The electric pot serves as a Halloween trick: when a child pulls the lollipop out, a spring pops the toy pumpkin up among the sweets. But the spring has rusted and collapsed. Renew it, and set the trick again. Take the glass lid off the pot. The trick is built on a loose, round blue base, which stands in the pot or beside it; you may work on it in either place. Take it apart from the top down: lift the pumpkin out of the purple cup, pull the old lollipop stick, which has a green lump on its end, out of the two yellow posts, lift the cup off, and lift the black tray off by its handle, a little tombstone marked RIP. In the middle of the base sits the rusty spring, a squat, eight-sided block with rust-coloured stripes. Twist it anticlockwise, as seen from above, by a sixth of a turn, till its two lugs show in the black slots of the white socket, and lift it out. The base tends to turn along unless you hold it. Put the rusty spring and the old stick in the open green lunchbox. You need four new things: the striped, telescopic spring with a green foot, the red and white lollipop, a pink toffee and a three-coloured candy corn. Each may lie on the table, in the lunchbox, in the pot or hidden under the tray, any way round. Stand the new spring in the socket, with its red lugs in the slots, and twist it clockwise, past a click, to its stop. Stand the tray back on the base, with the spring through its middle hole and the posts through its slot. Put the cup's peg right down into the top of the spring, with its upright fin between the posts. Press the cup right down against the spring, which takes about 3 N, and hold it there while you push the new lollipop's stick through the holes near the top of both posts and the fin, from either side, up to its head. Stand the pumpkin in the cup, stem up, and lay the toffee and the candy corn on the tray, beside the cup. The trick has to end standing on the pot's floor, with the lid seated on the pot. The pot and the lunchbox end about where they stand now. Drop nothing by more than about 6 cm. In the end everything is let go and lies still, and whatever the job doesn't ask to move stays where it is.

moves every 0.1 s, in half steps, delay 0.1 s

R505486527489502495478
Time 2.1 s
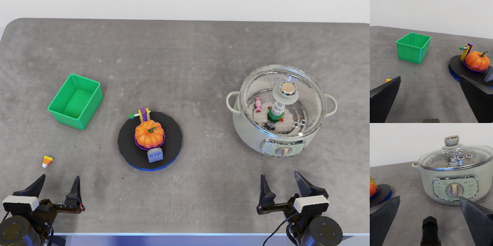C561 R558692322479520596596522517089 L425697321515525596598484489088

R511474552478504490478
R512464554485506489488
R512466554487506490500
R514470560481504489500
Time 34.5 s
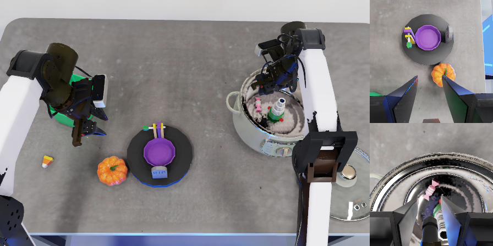C561 R558698385479597513589513543032 L453676345541591501501501400037

hold
hold
hold
hold
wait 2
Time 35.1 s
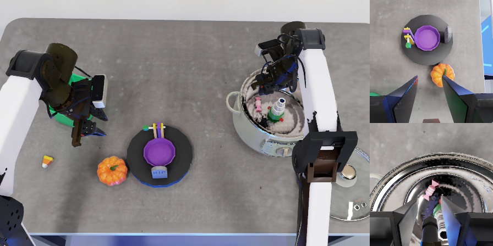C561 R558698385479597513589513543032 L453676344542591500500500400037

hold
R495522496494500499500
R492542494490502498500
R492538494492502498500
R493530501496500498500
R494524504499500497500
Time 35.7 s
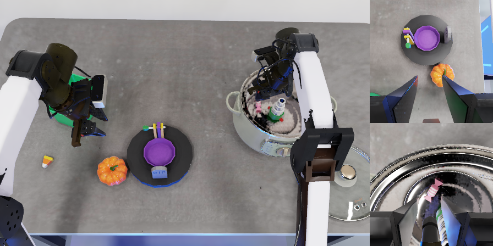C561 R557704384479598508589516542032 L453676344542591500500500400037

R495526502
R495518502499500497500
R497510505
R497510505
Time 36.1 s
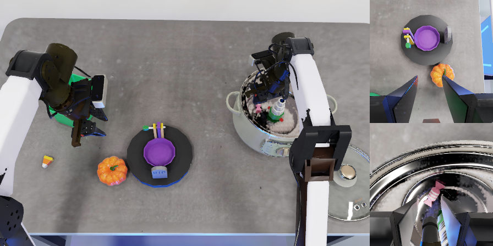C561 R556708384480598506589516542032 L453676344542591500500500400037

R496516503
R496518503
R498512504
R498508504
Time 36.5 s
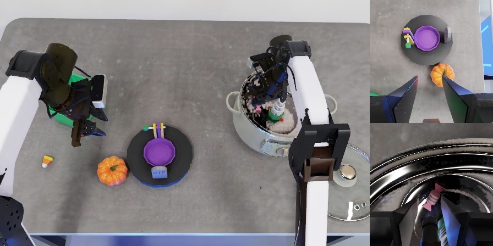C561 R556712384480598506589516542032 L453676344542591500500500400037

R497506505
R498502504
hold
R499496502503500499468
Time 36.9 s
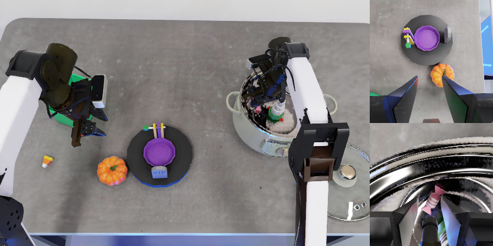C561 R556713384480598506589516542032 L453676344542591500500500400037

R499496502503500499468
R499496502501500498481
R499496502501500498481
R500498500500500500481
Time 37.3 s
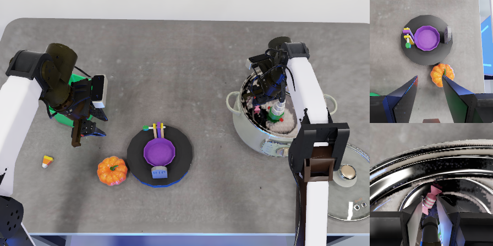C561 R556713384480598507590515542020 L453676344542591500500500400037

hold
hold
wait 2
R500500500500500500514
R500500500500500500512
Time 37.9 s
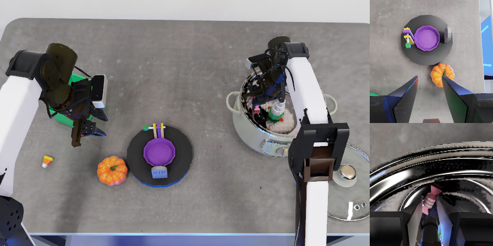C561 R555713384480598507590515542021 L453676344542591500500500400037

R500500500500500500510
hold
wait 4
R504480500503500499500
R508460497506500501500
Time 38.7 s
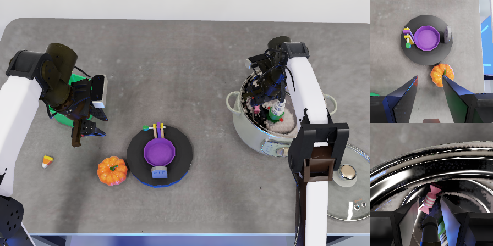C561 R555712384480598507590515542031 L453676344542591500500500400037

R511448496508500502500
R512444497508500502500
R509446495506500501500
R507446494506500501500
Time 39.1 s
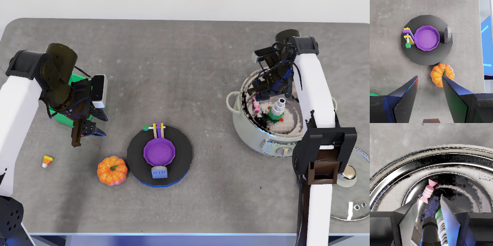C561 R558703384480597511590514541031 L453676344542591500500500400037

R504466495
R501486498
hold
hold
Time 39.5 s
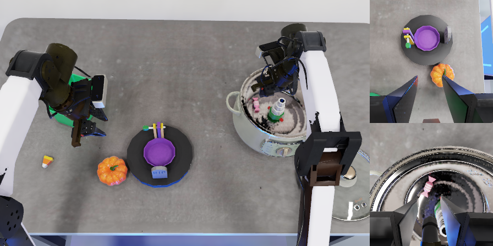C561 R559698383480597514590513541031 L453676344542591500500500400037

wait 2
R493518501492506512500
R487536500484514521500
R487548499481518522500
R487542499483516517500
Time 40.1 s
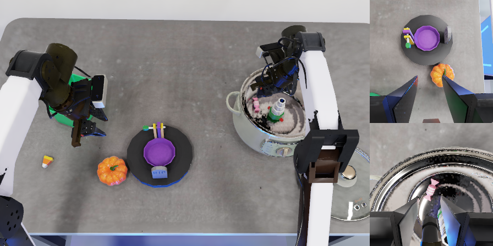C561 R557702384473596509590522537031 L453676344542591500500500400037

R488526501490510513500
R490522502495506506500
R495520502
R496518505
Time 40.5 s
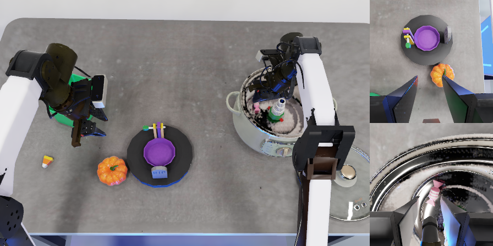C561 R555708383467594504591530530031 L453676344542591500500500400037

R494514504
R492512503
R494508504
R494506504
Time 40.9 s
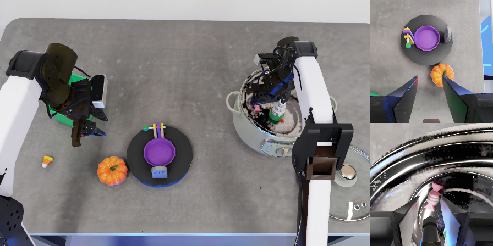C561 R555711383467594504591531529031 L453676344542591500500500400037

R496502503
R496498503
R498498504502500501469
R499498502502500501469
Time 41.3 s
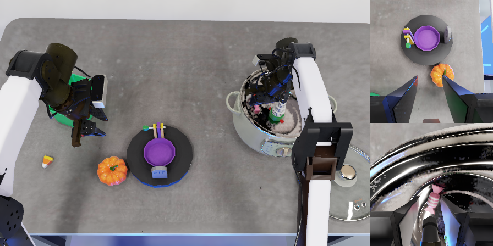C561 R554712384467594504591530529024 L453676344542591500500500400037

R499498502500500500483
R499498502500500500485
R500500500500500500485
R499504497498500499485
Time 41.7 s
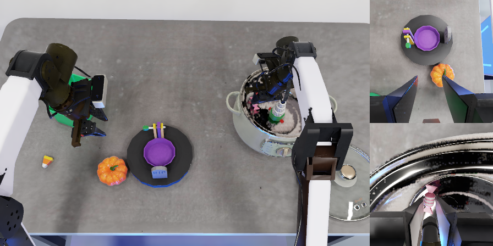C561 R554712384467594505591530530016 L453676344542591500500500400037

hold
hold
hold
hold
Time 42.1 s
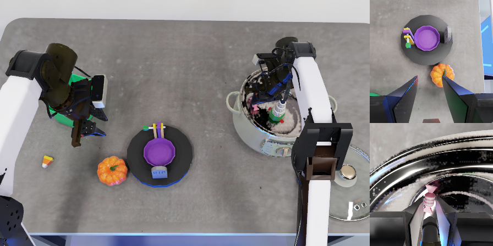C561 R554712384467594505590530530016 L453676344542591500500500400037

R500476500
R500450500502500501490
R500434496508500502490
R501436494513500501490
R502426496518502504490
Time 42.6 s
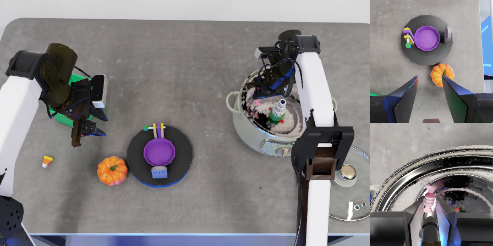C561 R554704384467594508591529531016 L453676344542591500500500400037

R502416501522502504490
R501442503516502503490
R484452492507502503490
R470450479501504503490
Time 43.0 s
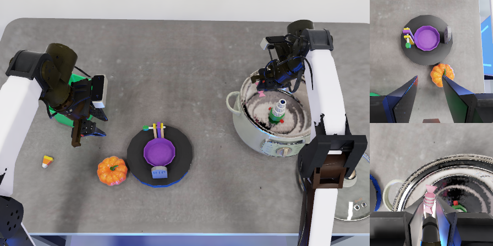C561 R554691383466592517590527533016 L453676344542591500500500400037

R465442475501506503490
R453458467496506503490
R446482459489506499490
R441492455483506499490
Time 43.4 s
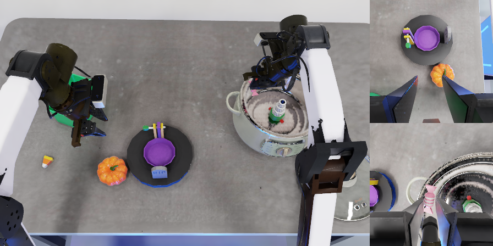C561 R546684378465592516591529530016 L453676344542591500500500400037

R462492469489506499490
R462492469492506498490
R455492464495508497490
R440492459495506497490
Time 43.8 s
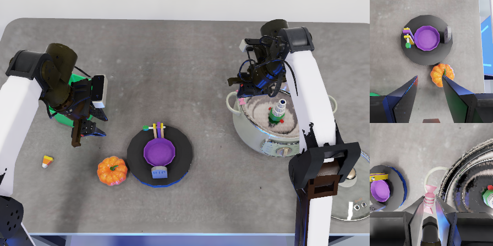C561 R537684371466594509592531524016 L453676344542591500500500400037

R457490473
R463494476501506498490
R457496469503508499490
R439492461504506500490
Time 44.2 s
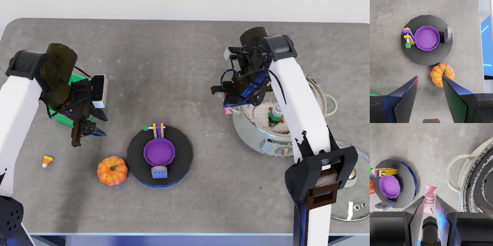C561 R527684364468594506593531521016 L453676344542591500500500400037

R457490478506504501490
R465506481504506500490
R461522475504508500490
R446528468504506502490
